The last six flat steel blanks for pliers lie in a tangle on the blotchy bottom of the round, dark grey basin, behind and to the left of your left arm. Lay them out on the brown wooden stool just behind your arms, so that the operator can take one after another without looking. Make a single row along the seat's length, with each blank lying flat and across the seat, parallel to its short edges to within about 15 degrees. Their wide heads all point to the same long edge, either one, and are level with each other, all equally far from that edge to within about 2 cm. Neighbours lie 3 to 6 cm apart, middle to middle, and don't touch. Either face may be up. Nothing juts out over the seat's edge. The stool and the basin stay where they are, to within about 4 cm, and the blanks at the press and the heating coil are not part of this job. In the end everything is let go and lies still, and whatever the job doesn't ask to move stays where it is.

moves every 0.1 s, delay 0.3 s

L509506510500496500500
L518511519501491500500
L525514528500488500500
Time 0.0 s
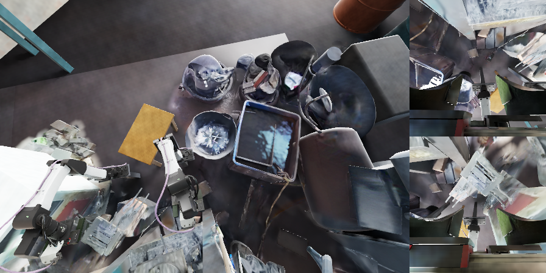C574 R349723195509587451402497478087 L486728224507587451402498482087

L525509530498488498500
L524506531496489497500
L522506530496490497500
L522509529497490497493
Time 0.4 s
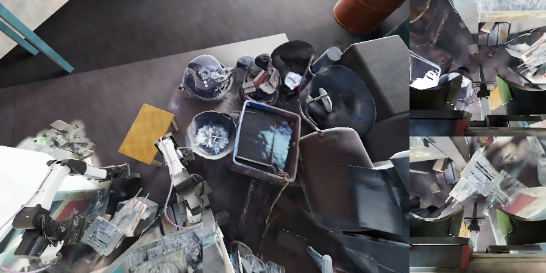C574 R349723195509587451402497478087 L492735231510590457404497471087

L521510528497490498493
L520511528497491498488
L519510528496491498492
L517510528496492498488
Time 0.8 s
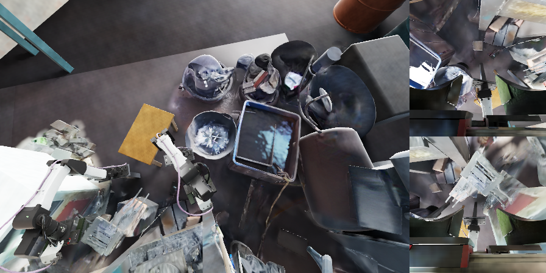C574 R349723195509587451402497478087 L501740243518590461410498455083

L516510528496492498493
L515511528496492497489
L514512528497492497492
L513512528497492497488
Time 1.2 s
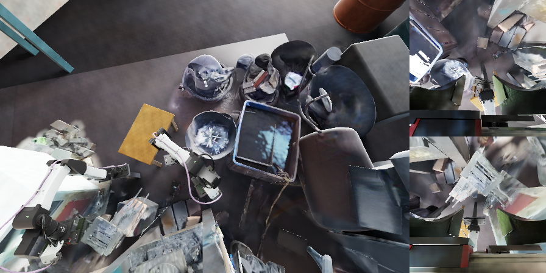C574 R349723195509587451402497478087 L509747256524591466420498440067

L513511528497492497492
L513512529497492497488
L512513529497492497492
L511513529497492497500
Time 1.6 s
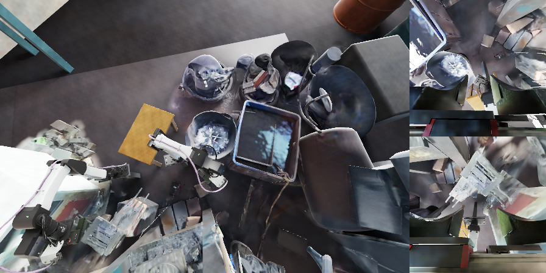C574 R349723195509587451402497478087 L514753267527591470429499430055

L510513529497493497500
L509513529497493496500
L509514529497493496500
L508514529497492496500
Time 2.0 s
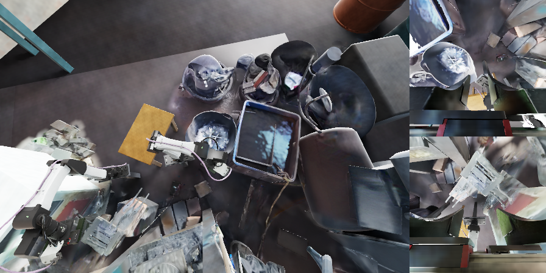C574 R349723195509587451402497478087 L517759280530592476440498420046

L508514529498492496500
L507515529498492496500
L507517530498492497500
L506518530498492497500
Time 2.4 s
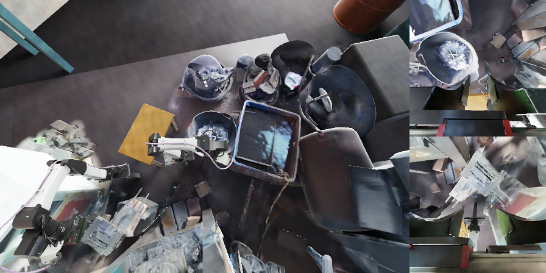C574 R349723195509587451402497478087 L519766292533592480452498412046

L506520530498492498500
L505522530498492498500
L505522530498492498500
L504523530499491498500
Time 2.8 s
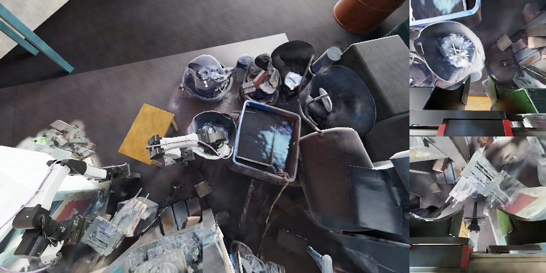C574 R349723195509587451402497478087 L519773305535592486466499406046

L504523529499491497500
L503525529499491497500
L502526529499491498500
L502528528499491498500
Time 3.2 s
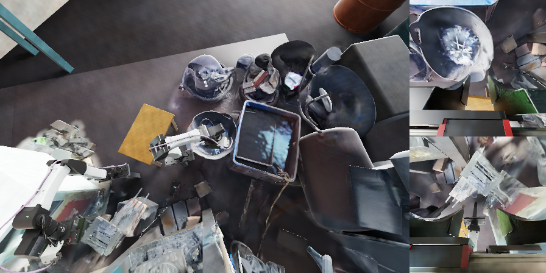C574 R349723195509587451402497478087 L518781316535593491480498402046

L502530527500491498500
L501532525500490497500
L502533525500489497500
L502534524501488498500
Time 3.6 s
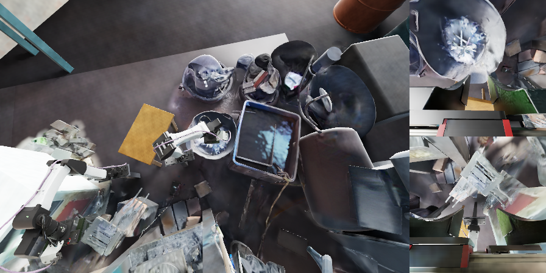C574 R349723195509587451402497478087 L516790326535594495494498400046

L503535524501487498500
L502536522501486498500
L501537521502485498500
L502538519502485498500
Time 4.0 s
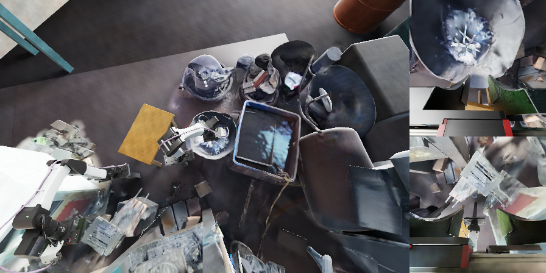C574 R349723195509587451402497478087 L514802334534594499505497400046

L503539517502485498500
L504539517502484498500
L503540515502483498500
L504537514503484498500
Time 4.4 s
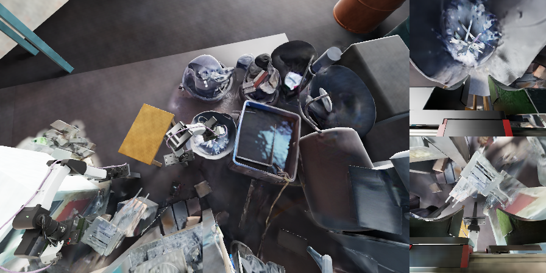C574 R349723195509587451402497478087 L512815338533594503518496402046

L504532512503486498500
L505526511503488498500
L505516509502491498500
L503513507502493498500
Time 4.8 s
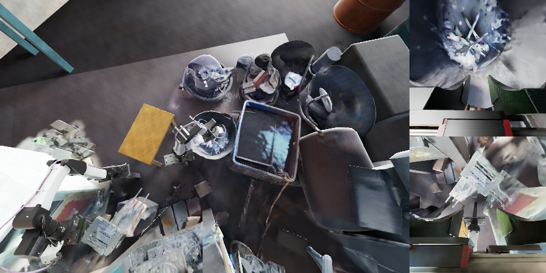C574 R349723195509587451402497478087 L511829341530595507531497405046

L502512505501496498500
L500514503500497499500
L498514501
L498512501
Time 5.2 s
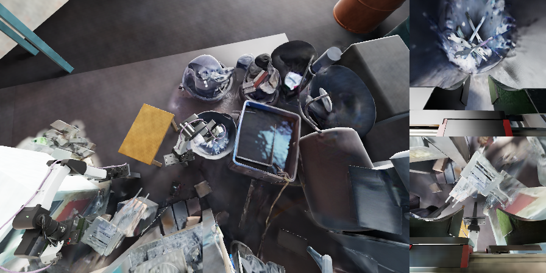C574 R349723195509587451402497478087 L512834343532594511538498407046

L499511501
L499511501
L498511501
L498508500
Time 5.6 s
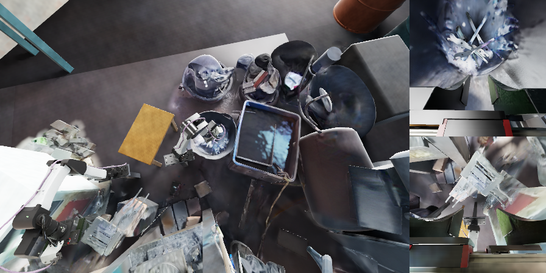C574 R349723195509587451402497478087 L512838343532594511538498408046

L498505501
L499503501
L498503500
L497504499
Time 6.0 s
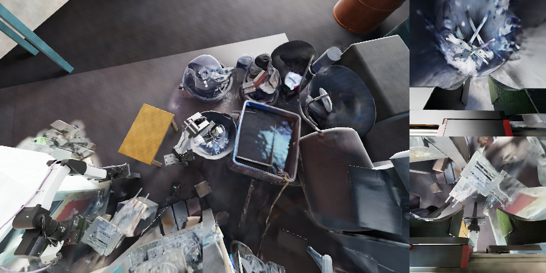C574 R349723195509587451402497478087 L512840343532594512539498408046

L497504499
L497503499
hold
hold
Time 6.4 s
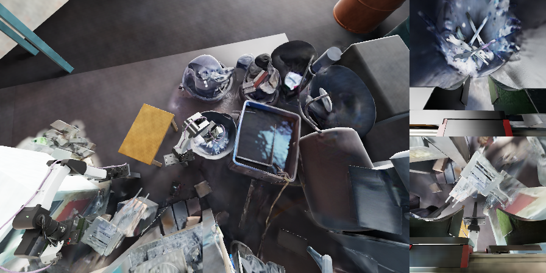C574 R349723195509587451402497478087 L512841343532594512539498408046

hold
hold
L502502501500491501480
L504504503500483501480
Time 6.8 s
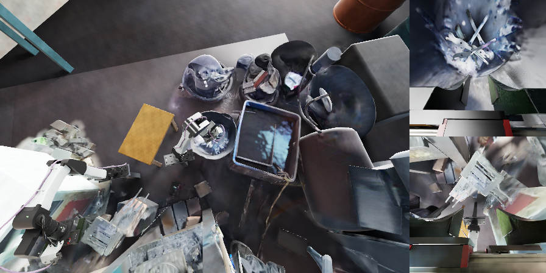C574 R349723195509587451402497478087 L512841343532594512540498408046

L506506504500477501488
L510505507501474500500
L514504509502472499500
L515504510502471499500
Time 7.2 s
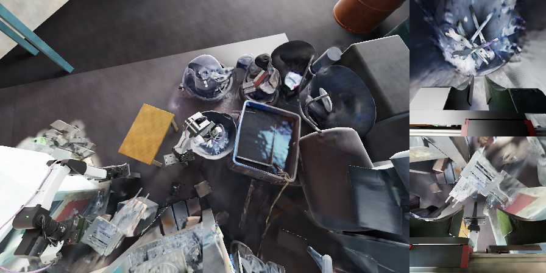C574 R349723195509587451402497478087 L510842343529595513549498413026

L513504509502471499500
L512505508501471500500
L510505507501470500500
L509506506500470501500
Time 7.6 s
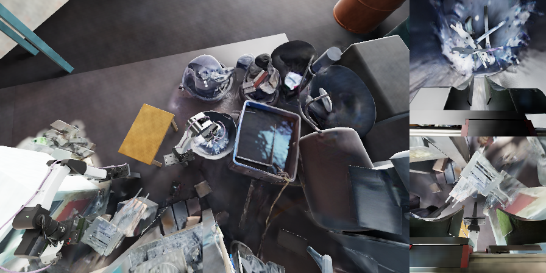C574 R349723195509587451402497478087 L511845345523595521571499429026

L506506503499470501500
L504507501499470502500
L501508499498471503500
L500509498498471504500
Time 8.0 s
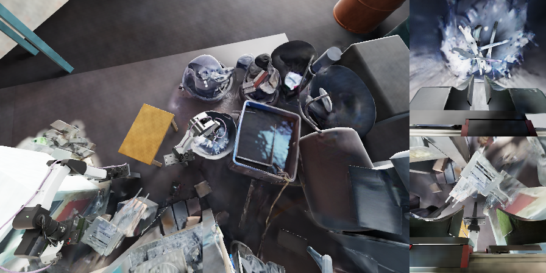C574 R349723195509587451402497478087 L514847348518594528588498452026

L500508498497471504500
L499508498497470504500
L498508497497470504500
L496509496497470504500
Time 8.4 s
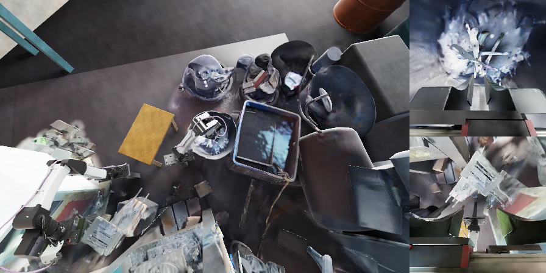C574 R349723195509587451402497478087 L515850350509594532598497483026

L495510494497471505500
L495510494497471505500
L495509495497471505500
L495509494497471505500
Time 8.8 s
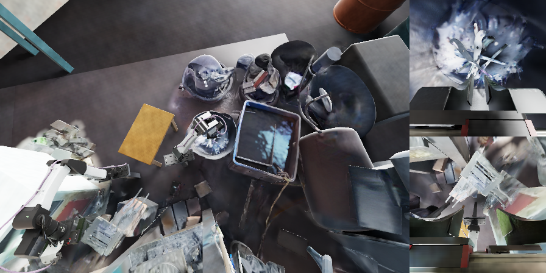C574 R349723195509587451402497478087 L516852350501595532599496509026

L493509494497471505500
L492509493497471505500
L491506492497479505500
L491506492497480505500
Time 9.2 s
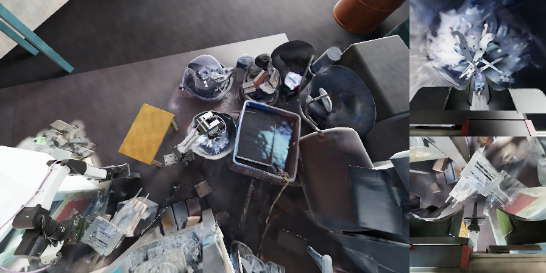C574 R349723195509587451402497478087 L517856350492595529591495541026

L491507492497479505500
L492506493497483506500
L491507492496481506500
L490507491496479506500
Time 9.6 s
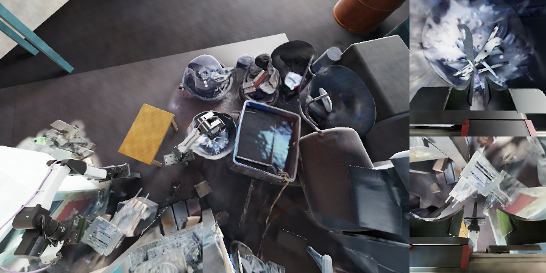C574 R349723195509587451402497478087 L516858350487596526580495560026

L490506491496483505500
L488503490496489506500
L489501489496494506500
L491500490496497505500
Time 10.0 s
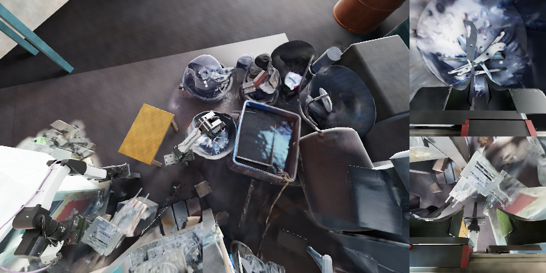C574 R349723195509587451402497478087 L517860349483596523567494574026

L491500491496499505500
L491500491496500506500
L492500491496501505500
L493500492497501504500
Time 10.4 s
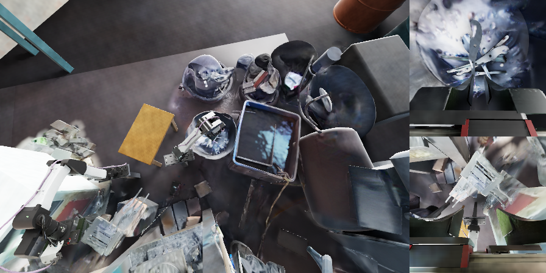C574 R349723195509587451402497478087 L516861349481596522563494578026

L494500493497501503500
L496500495
L498500497
hold
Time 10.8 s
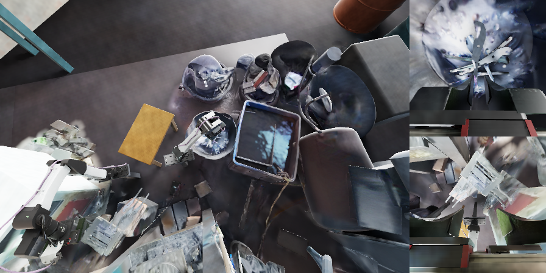C574 R349723195509587451402497478087 L515860348478596519562498578026

hold
hold
L502504498500501500506
L503507497500502500506
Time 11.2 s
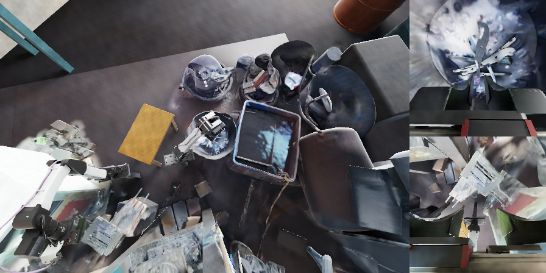C574 R349723195509587451402497478087 L514860347476595518562500578026

L504510496
L506510497501502499500
L507507500
L507503503502501497500
L508501506503500496500
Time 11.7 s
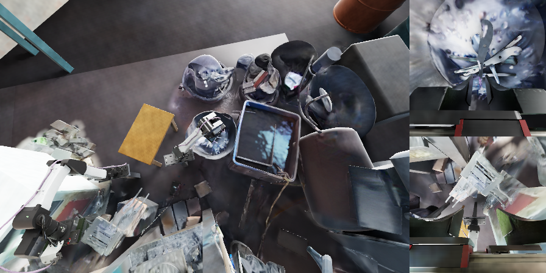C574 R349723195509587451402497478087 L513863345475595517564503577031

L508500507503500496500
L508500507503500496500
L508500507503500496500
L507502506502500497500
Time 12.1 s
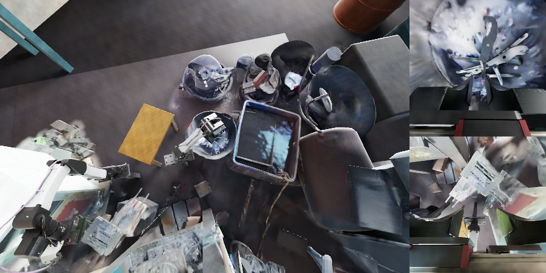C574 R349723195509587451402497478087 L513864343474595517565504576031

L505504505
L502506503
L502507502
L501507502
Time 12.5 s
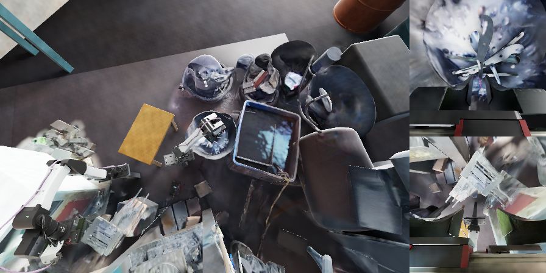C574 R349723195509587451402497478087 L514864344476595518565501576031

L502507503
L503505503501500499469
L502503503501500499469
L502501503501500499485
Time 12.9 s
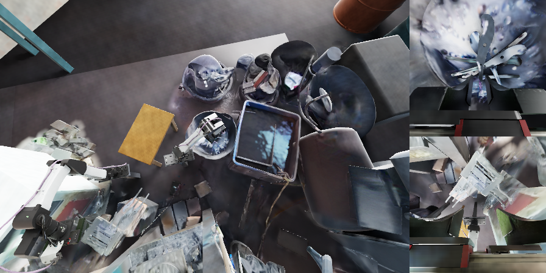C574 R349723195509587451402497478087 L514866344476595518565502576031

L501501502500499499490
L501501502500499499490
L501501502500500499490
L501494502
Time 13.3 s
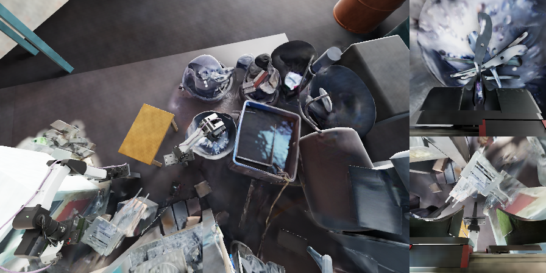C574 R349723195509587451402497478087 L514867344477595519565501576011

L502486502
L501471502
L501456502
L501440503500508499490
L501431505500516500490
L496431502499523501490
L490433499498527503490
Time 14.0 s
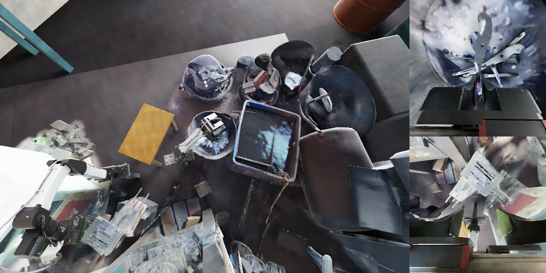C574 R349723195509587451402497478087 L514862345478596519565500576011

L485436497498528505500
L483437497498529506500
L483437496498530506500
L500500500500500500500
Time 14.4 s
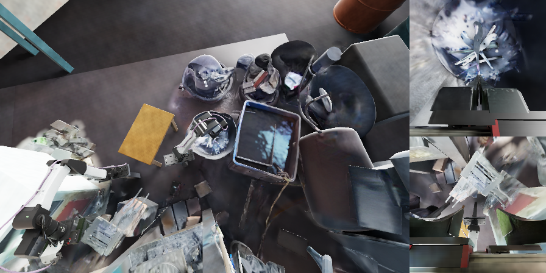C574 R349723195509587451402497478087 L518841348487596526581495559000

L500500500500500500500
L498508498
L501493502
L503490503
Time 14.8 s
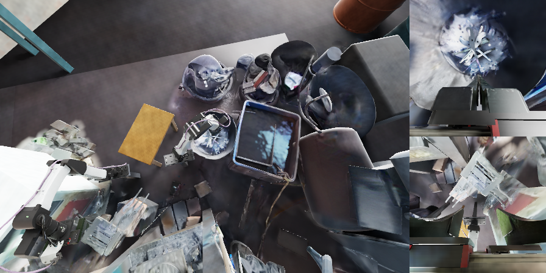C574 R349723195509587451402497478087 L518831350491595528588495547000

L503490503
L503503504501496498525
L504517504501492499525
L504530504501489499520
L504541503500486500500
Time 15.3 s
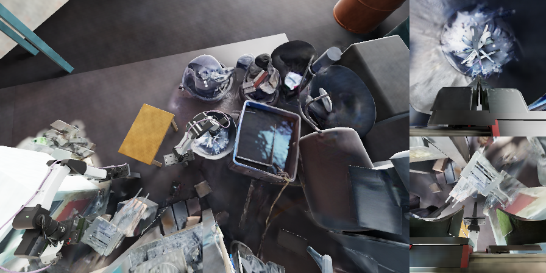C574 R349723195509587451402497478087 L517834349489596527588497548003

L503540505501486500500
L507533507502487498500
L508525508503488498500
L507515508503491498500
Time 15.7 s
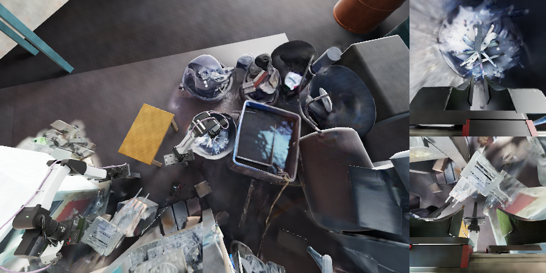C574 R349723195509587451402497478087 L516845348484596523582500557025

L505513506502493499500
L503513505502494499500
L502514504501494500500
L500514503501494500500
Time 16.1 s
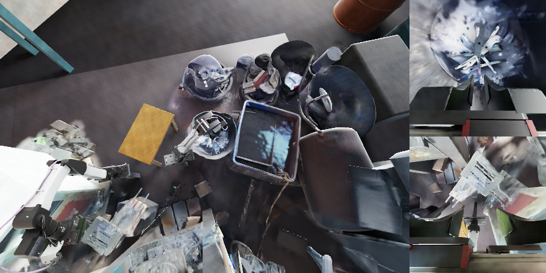C574 R349723195509587451402497478087 L517851349483596523578499563025

L501512503501495500500
L501511503501495500500
L501511502501495500500
L500511502501495500500
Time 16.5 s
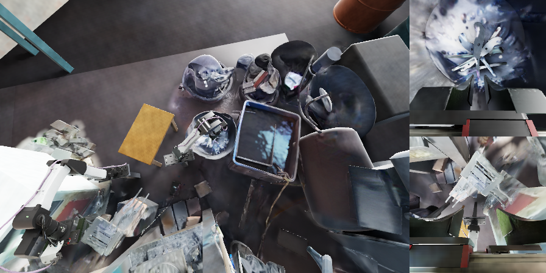C574 R349723195509587451402497478087 L518855349482596522575499566025

L499508502501496500500
L500505502
L500503502
L500503502
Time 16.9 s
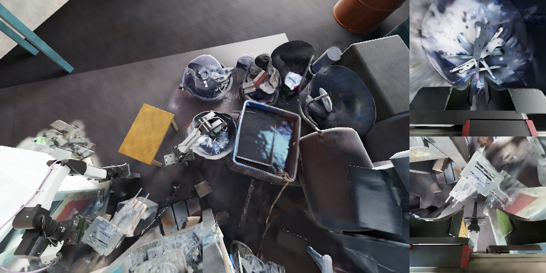C574 R349723195509587451402497478087 L518858349482596522573498568025

L500503502
L499503502
L499503501
L499502501
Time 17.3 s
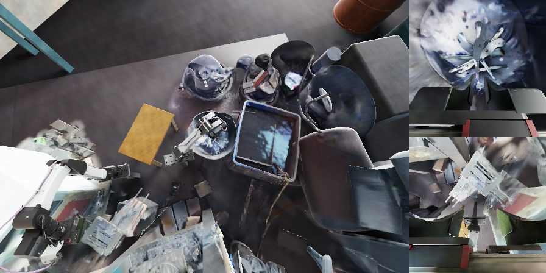C574 R349723195509587451402497478087 L518858349482596522572498569025

hold
hold
hold
hold
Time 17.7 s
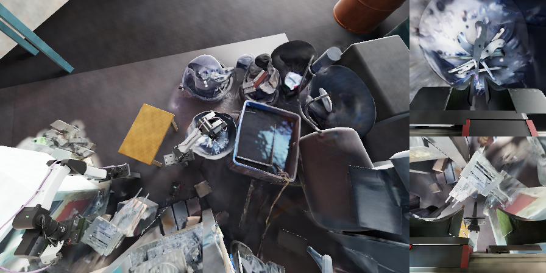C574 R349723195509587451402497478087 L518859349481596522572498570025

hold
L498506500500500501500
L497511499500500502500
L496516498499500502500
L496517497499500502500
L498511499
L500505500
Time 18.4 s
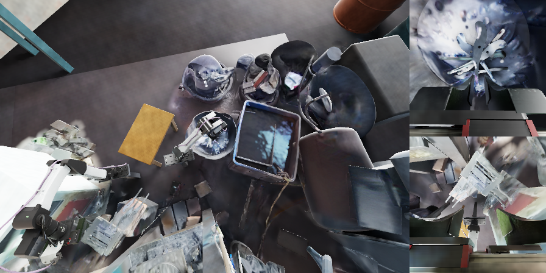C574 R349723195509587451402497478087 L517862349480596521571499570025

hold
L501499502
hold
hold
